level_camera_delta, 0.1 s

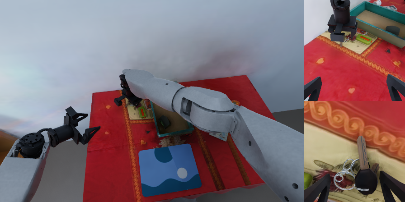R -119 762 491, 0 100 0, -65 0 76, 67. L -263 587 275, 60 50 63, 73 -1 -68, 89. Base. Head -8 56. Camera 775, -1 84 54, 100 1 0

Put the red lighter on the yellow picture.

R501498499500500500501 L500500500500500500499 B500500500
